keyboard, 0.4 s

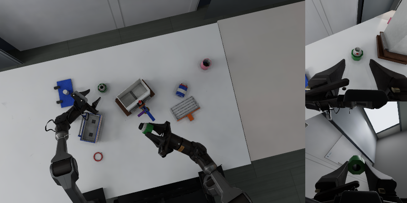R -15 1138 53, -87 -29 40, -13 -64 -75, 45. L -308 1444 248, 54 49 68, 80 -4 -60, 69. Camera 1499, 0 99 15, 100 0 0

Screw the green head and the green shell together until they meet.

R> x45 L> d5 f7 w7 i1 e1 j1
